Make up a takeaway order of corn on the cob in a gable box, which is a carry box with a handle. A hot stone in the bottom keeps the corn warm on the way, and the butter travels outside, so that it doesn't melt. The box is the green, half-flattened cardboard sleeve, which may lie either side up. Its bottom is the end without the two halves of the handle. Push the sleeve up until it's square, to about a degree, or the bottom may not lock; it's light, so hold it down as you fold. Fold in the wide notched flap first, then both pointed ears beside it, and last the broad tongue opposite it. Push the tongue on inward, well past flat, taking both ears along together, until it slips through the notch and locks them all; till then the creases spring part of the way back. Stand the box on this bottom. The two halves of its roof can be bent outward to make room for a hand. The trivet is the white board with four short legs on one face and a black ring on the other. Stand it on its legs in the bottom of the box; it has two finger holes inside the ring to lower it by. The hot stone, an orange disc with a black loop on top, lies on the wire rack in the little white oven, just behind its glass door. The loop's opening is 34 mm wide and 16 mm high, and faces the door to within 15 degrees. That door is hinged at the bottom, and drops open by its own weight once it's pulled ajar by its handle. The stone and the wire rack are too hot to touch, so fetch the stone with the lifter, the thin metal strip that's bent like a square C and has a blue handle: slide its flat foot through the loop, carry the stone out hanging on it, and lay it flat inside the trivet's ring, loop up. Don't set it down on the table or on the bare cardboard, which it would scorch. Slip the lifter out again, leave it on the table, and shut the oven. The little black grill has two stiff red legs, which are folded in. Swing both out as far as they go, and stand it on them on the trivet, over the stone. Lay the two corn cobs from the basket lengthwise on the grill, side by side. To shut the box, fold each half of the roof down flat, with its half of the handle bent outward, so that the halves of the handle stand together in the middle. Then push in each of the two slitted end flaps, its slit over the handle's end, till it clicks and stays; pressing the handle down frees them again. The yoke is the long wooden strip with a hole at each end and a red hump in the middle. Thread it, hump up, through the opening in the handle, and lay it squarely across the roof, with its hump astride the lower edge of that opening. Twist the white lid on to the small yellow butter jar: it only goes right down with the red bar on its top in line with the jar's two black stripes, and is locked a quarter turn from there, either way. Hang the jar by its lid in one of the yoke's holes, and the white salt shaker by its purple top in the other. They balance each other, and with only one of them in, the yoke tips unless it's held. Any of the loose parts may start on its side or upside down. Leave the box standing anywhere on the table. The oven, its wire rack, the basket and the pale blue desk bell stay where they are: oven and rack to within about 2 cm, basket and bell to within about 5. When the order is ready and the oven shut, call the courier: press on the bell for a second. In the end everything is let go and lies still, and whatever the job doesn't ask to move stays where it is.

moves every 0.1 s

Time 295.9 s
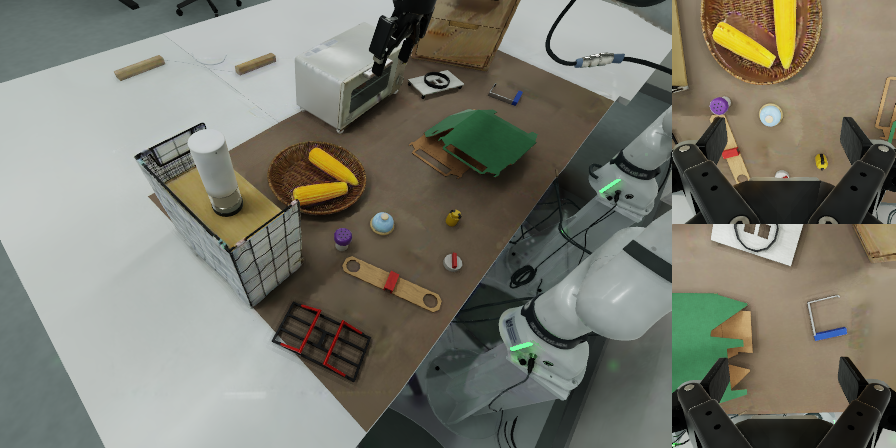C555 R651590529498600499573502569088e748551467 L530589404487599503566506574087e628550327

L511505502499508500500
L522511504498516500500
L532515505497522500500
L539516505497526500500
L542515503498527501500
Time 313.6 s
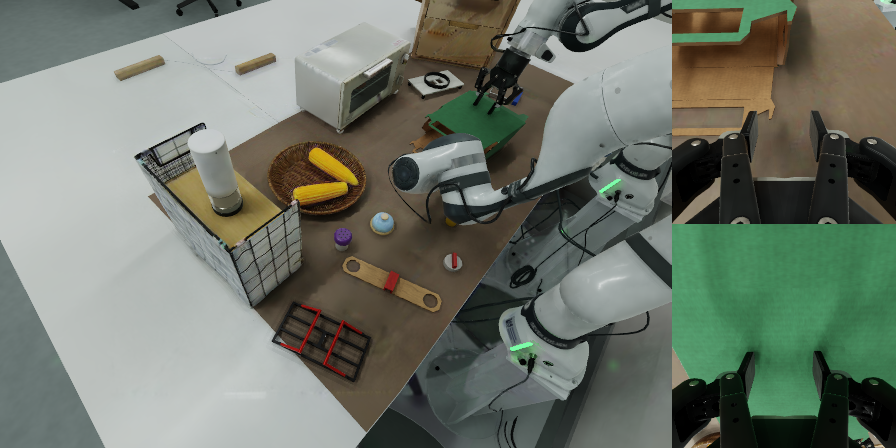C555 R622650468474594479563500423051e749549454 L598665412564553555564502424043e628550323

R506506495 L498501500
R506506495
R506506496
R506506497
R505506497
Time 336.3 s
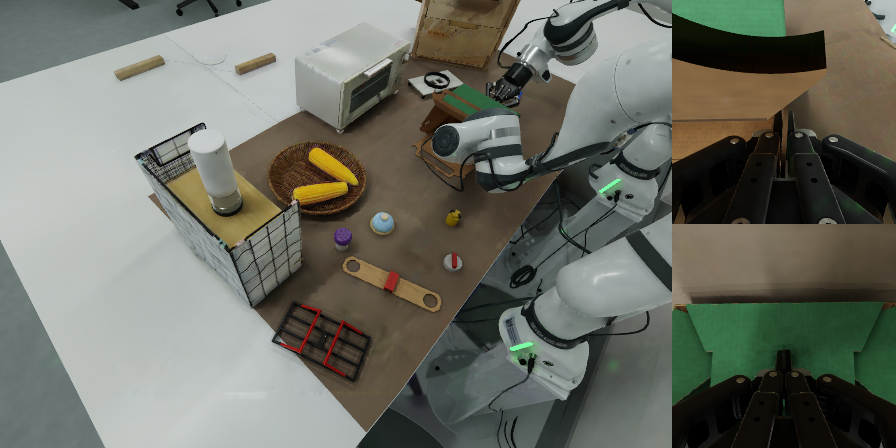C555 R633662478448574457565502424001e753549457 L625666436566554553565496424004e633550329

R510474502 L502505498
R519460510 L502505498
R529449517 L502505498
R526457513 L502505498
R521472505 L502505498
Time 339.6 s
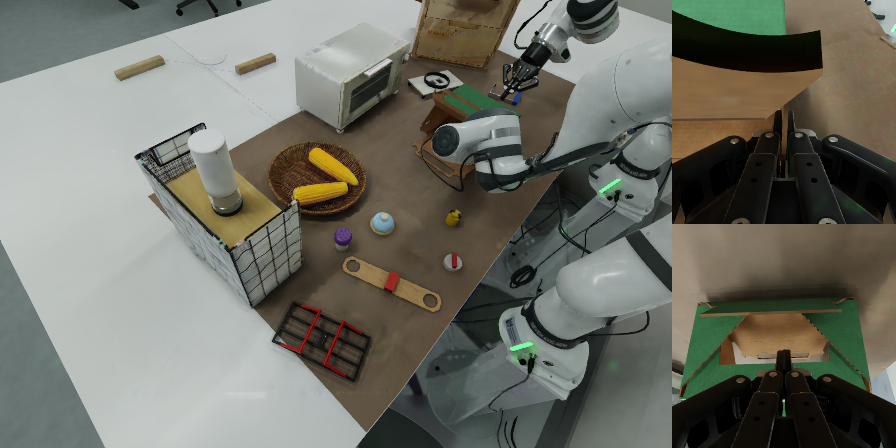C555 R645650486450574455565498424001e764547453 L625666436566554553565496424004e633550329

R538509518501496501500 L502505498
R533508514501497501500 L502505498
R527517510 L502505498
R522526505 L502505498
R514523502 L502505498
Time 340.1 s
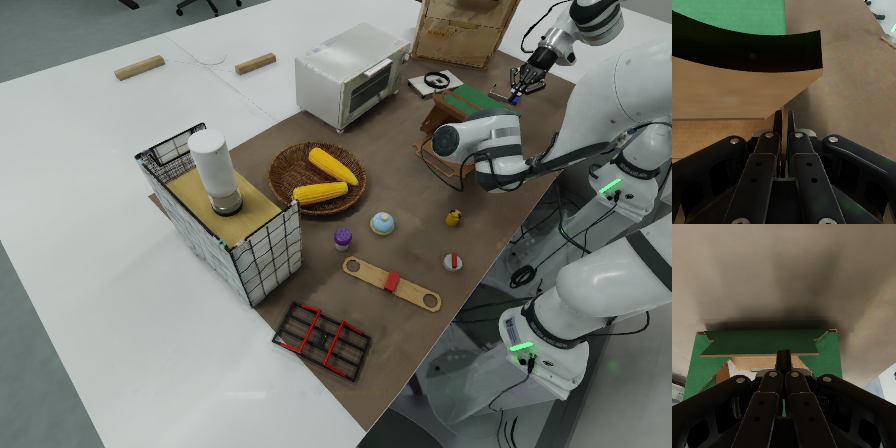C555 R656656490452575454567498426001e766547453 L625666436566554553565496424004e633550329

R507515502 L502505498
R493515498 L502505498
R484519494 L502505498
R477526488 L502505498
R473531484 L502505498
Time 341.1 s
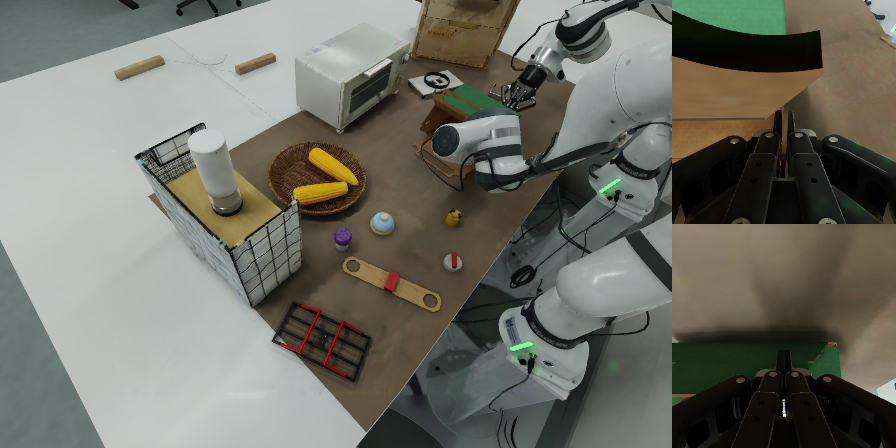C555 R649665480453575453569498428001e760547455 L625666436566554553565496424004e633550329

R469483486 L502505498
R469485485 L502505498
R470488484 L502505498
R471491486 L502505498
R473494487 L502505498
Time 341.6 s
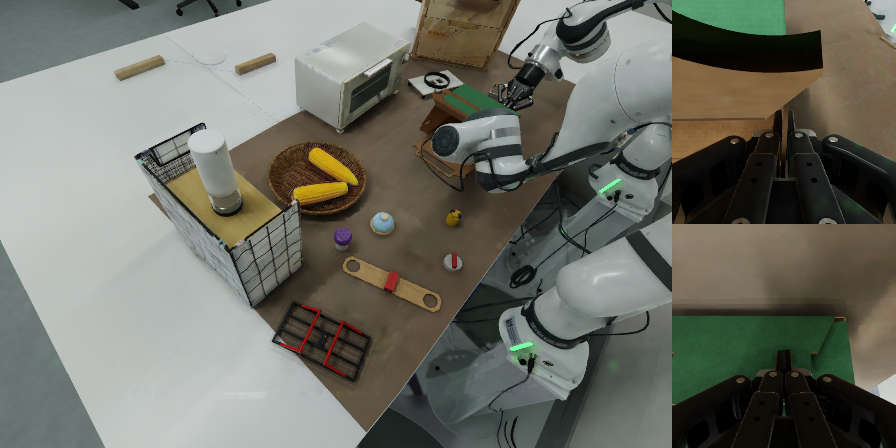C555 R643662475453575454569499428001e759548454 L625666436566554553565496424004e633550329

R473497488 L502505498
R474500489 L502505498
R477501492 L502505498
R478502492 L502505498
R479502493 L502505498
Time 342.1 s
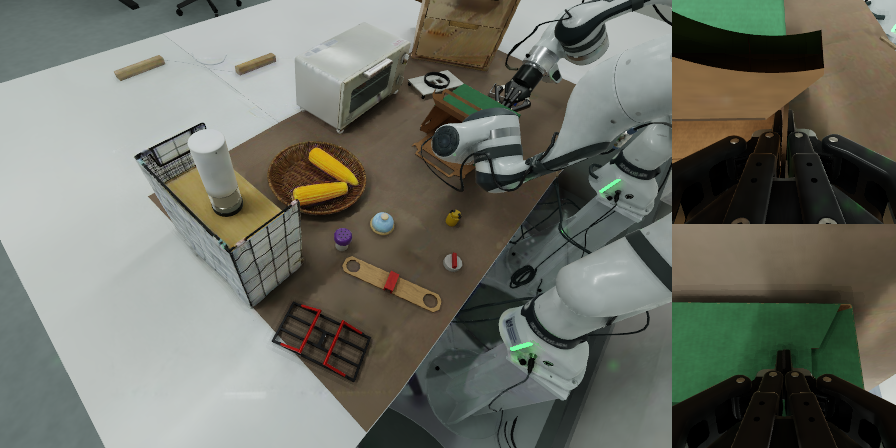C555 R640661472453575454569500428001e758548454 L625666436566554553565496424004e633550329

R479503492 L502505498
R477504490 L502505498
R476505489 L502505498
R476505489 L502505498
R478504491 L502505498
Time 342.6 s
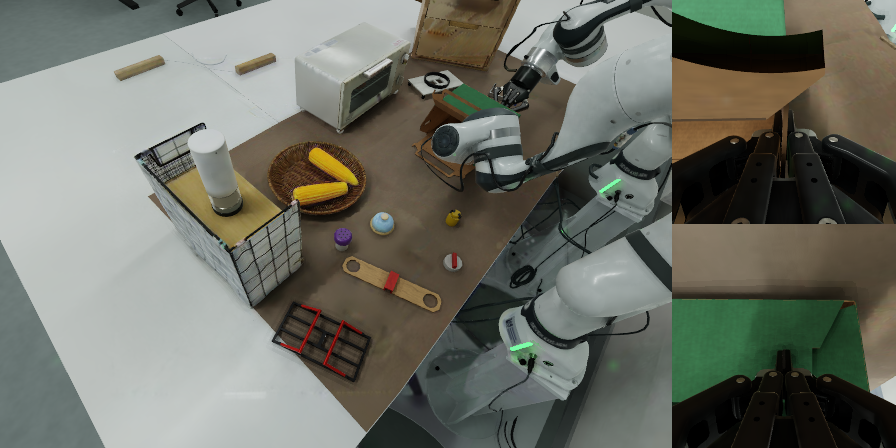C555 R638662471452575455569500427001e757548454 L625666436566554553565496424004e633550329

R480504492 L502505498
R482503494 L502505498
R484502496 L502505498
R484502496 L502505498
R484502496 L502505498
R484502496 L502505498
R484502496 L502505498
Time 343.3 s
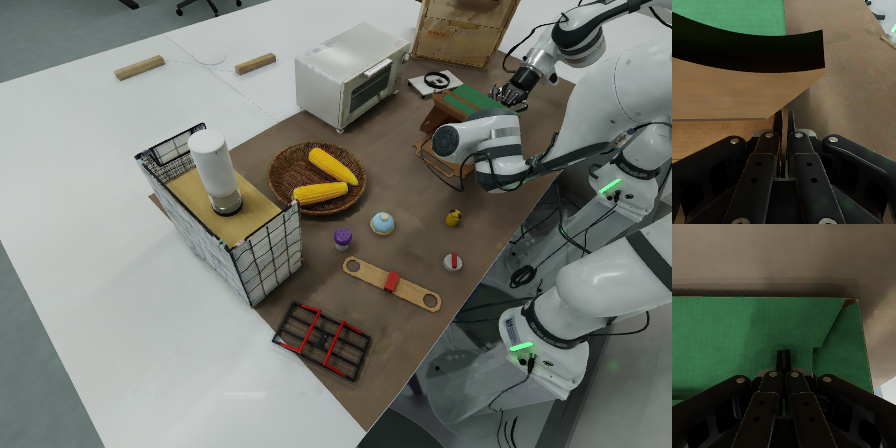C555 R637662470452575455569500427001e755548454 L625666436566554553565496424004e633550329

R484502496 L502505498
R486502497 L502505498
R490501498 L502505498
R495500500 L502505498
R499499502 L502505498
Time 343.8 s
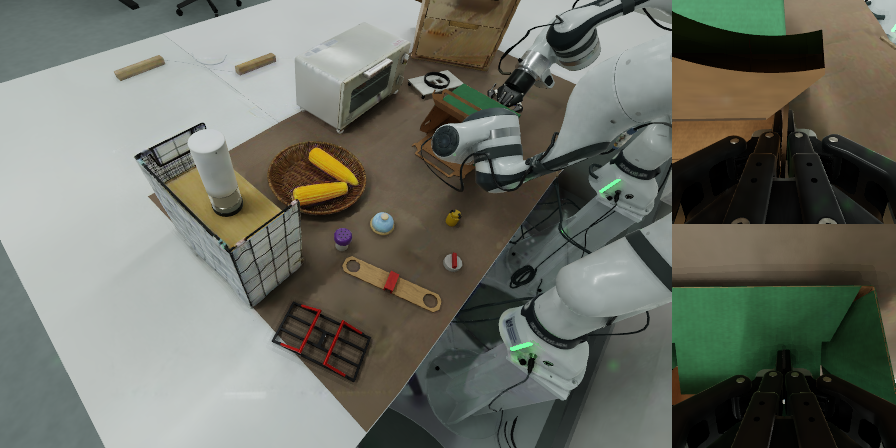C555 R633663468451574454567499426001e753549455 L625666436566554553565496424004e633550329

R501499502 L502505498
R503499502 L502505498
R503499502 L502505498
R503499502 L502505498
R503499502 L502505498
R503499502 L502505498
R503499502 L502505498
R505498503 L502505498
R507497505 L502505498
R508495507 L502505498
R510494508 L502505498
R512494509 L502505498
R514493510 L502505498
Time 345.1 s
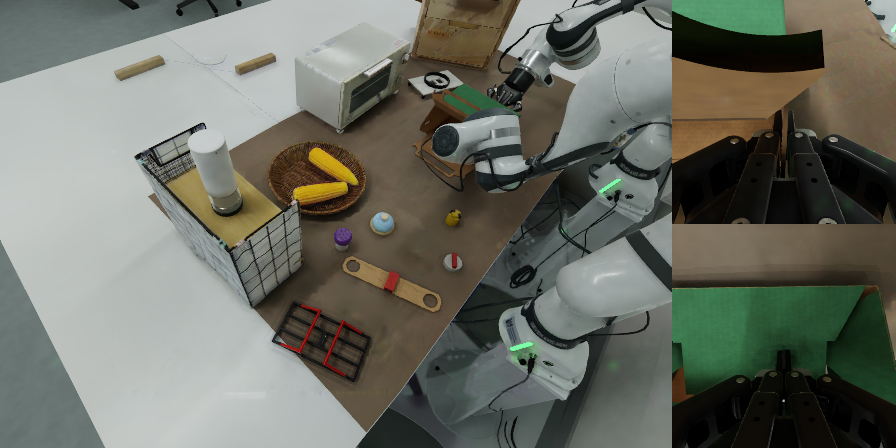C555 R633663470450574455567499425001e753549455 L625666436566554553565496424004e633550329

R517492511 L502505498
R520490511 L502505498
R527483514 L502505498
R533476517500497498500 L502505498
R538471520500497498500 L502505498
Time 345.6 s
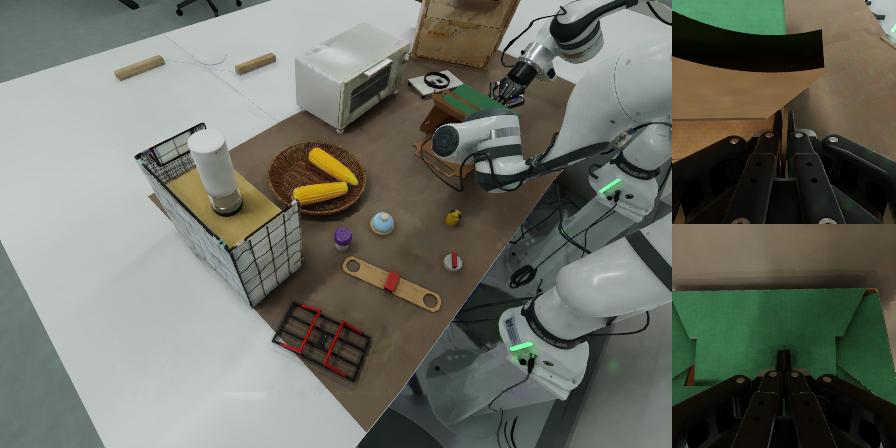C555 R635658475449574455566500425001e756548455 L625666436566554553565496424004e633550329

R541468520500498498500 L502505498
R542468519 L502505498
R543469518 L502505498
R537479511501498498500 L502505498
R530488505501498498500 L502505498
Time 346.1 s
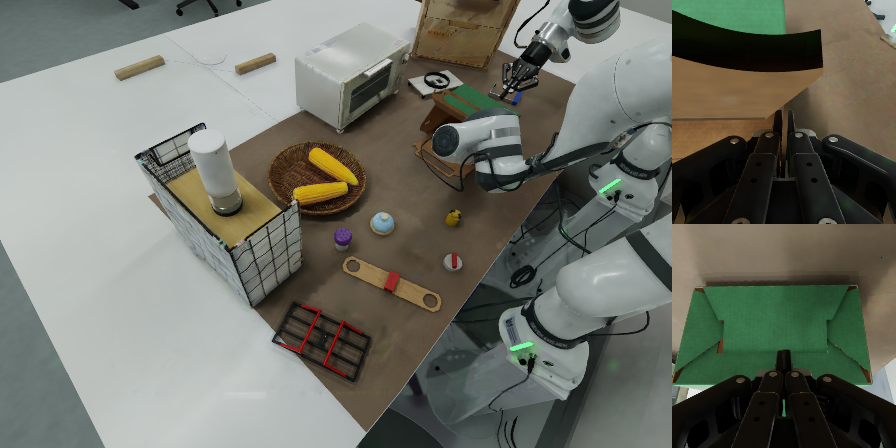C555 R642648483449573455566501425001e764547452 L625666436566554553565496424004e633550329

R524497500500498497500 L502505498
R521501498500498497500 L502505498
R519502499500498497500 L502505498
R519502499500498497500 L502505498
R518501499500498497500 L502505498
R518501500500498497500 L502505498
R518501500500498498500 L502505498
R518501500500498498500 L502505498
R518501500500498498500 L502505498
R518500500500498498500 L502505498
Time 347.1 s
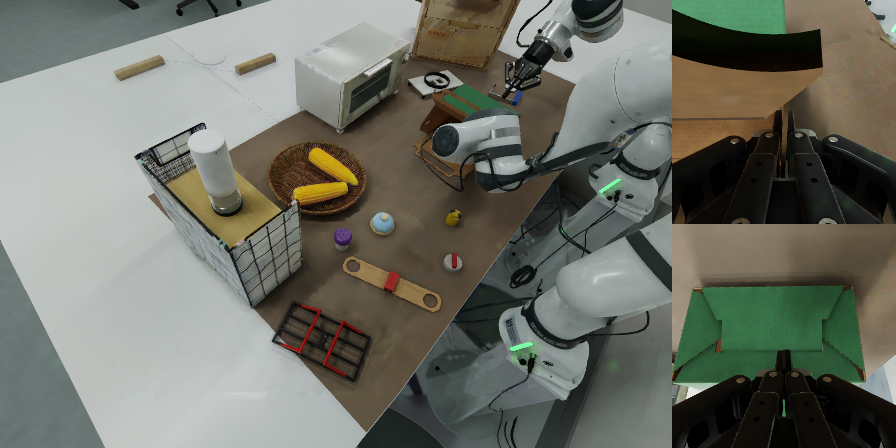C555 R644647482449573455566500425001e765547451 L625666436566554553565496424004e633550329

R518500500500498498500 L502505498
R516499500 L502505498
R514499500 L502505498
R513499500 L502505498
R510499500 L502505498
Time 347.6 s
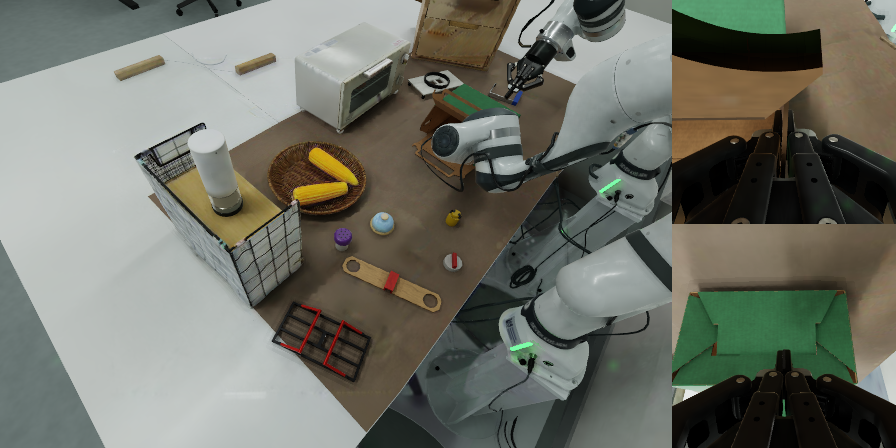C555 R646647483450574455567499426001e766547451 L625666436566554553565496424004e633550329

R509499500 L502505498
R508500500 L502505498
R507500500 L502505498
R507500500 L502505498
R507500500 L502505498
R507500500 L502505498
R507500500 L502505498
R506500500 L502505498
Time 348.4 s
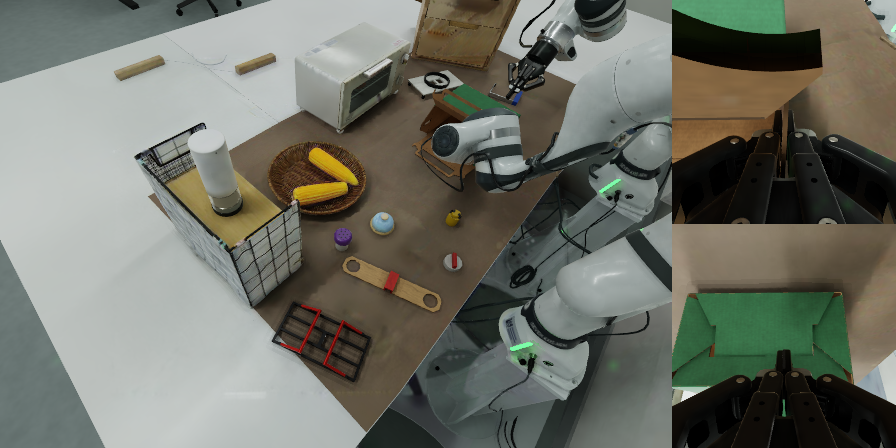C555 R647647482451574454567499426001e767547450 L625666436566554553565496424004e633550329

R504499500 L502505498
R502499500 L502505498
L502505498
L502505498
L502505498
L502505498
L502505498
L502505498
L502505498
L502505498
L502505498
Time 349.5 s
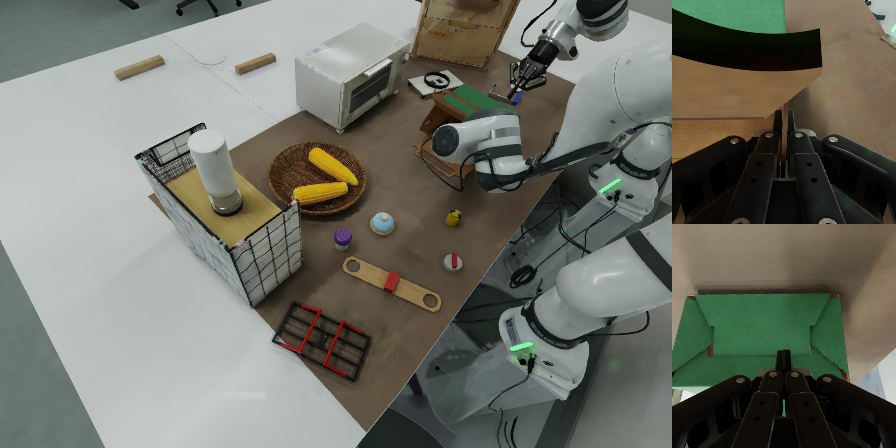C555 R648647482451574454567499426001e768547450 L625666436566554553565496424004e633550329

R502499515503497499520 L505499497496501504496
R504498530506494499520 L508494497492501508496
R504496540507492499519 L510490497489501511496
R502495546508491499507 L511483496487501514496
R500497549508489499500 L512477495486500515496
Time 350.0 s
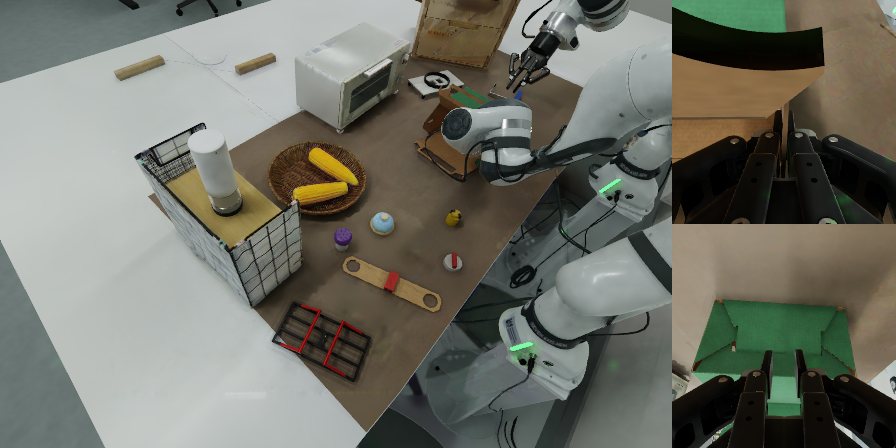C555 R652646493456579458571503430021e767547452 L627665436561565546563495423004e635549326

R498499547508489499500 L510471496487499514496
R497499548509488500500 L510470495487498515496
R497499549510487499500 L510470495487497515496
R497499546510486499500 L508472495488497514496
R497498547511485499500 L508471495488497515496
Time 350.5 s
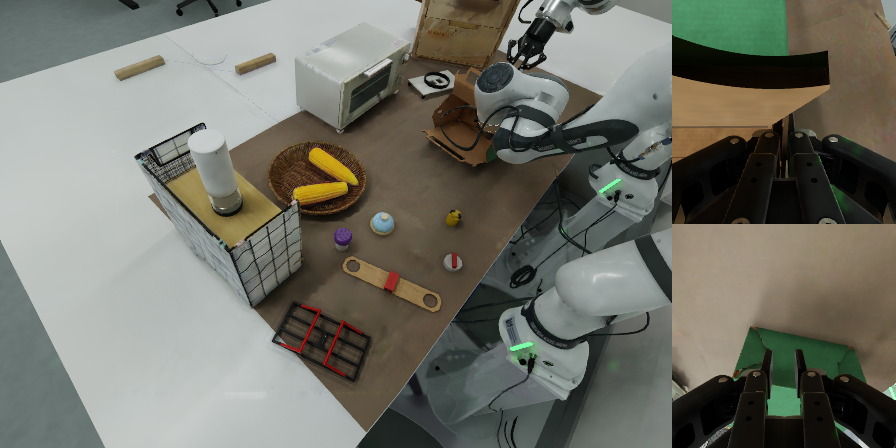C555 R655644510463585463580509440021e762547457 L631658436549581533563493423004e640548318

R497498549512484499500 L508471496487497516496
R496499541510486499500 L506474496489497514496
R496499542510485499500 L506474496488496515496
R497500543511484499500 L506473495487496516496
R496500536509486499500 L504476495488497513496
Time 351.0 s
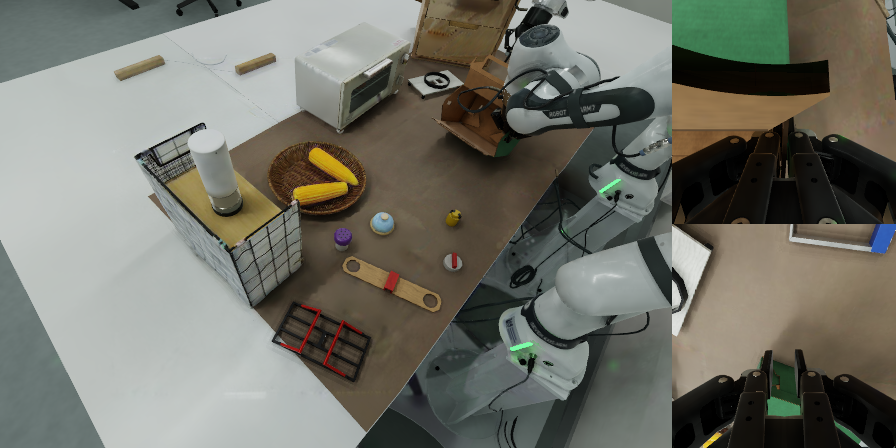C555 R658643526471591471588514455021e758548462 L636652436533592520564494424004e643548315

R496500539510485499500 L504475494487497515496
R497499542512484499500 L502475494486497516496
R496499535510486499500 L500478495488496514496
R496499538510485499500 L501479497488496515496
R497499542511483499500 L501481499487496516496
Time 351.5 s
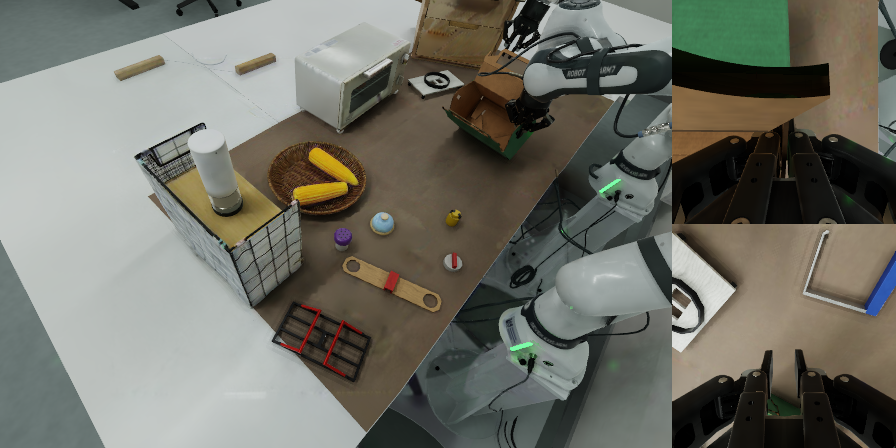C555 R660641539477595480594517470021e755550466 L640647434518598506565493425004e645548316

R496500535510485499500 L499483501489497514496
R493501524506489500500 L501483502487497516496
R491503512503493500500 L501483502485496518496
R490503506501495501500 L503484501483496521496
R490503503501495501500 L505486502483496522496
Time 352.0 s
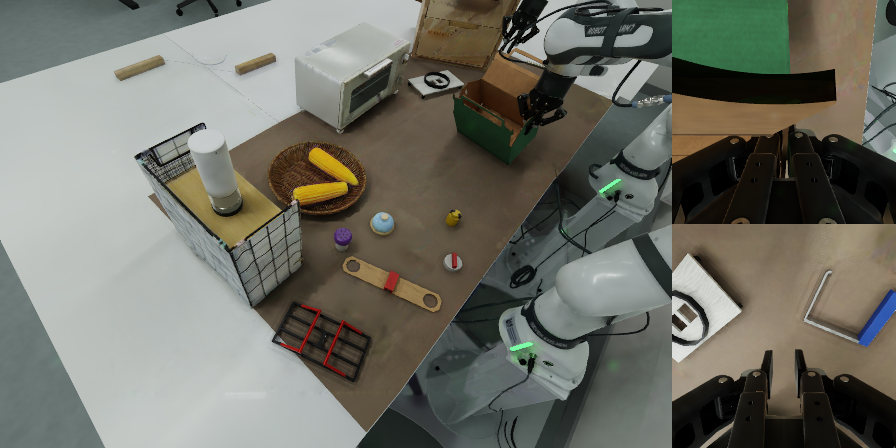C555 R661641546480597485596517478021e753550468 L643643433498599489566493425004e645549324

R490503503501496501500 L506489504483496523496
R490502502500496501500 L507490504482496523496
R490502502500496501500 L507493505482496523496
R490503502500496501500 L507494506483496523496
R490503502500496501500 L507497507483496523496
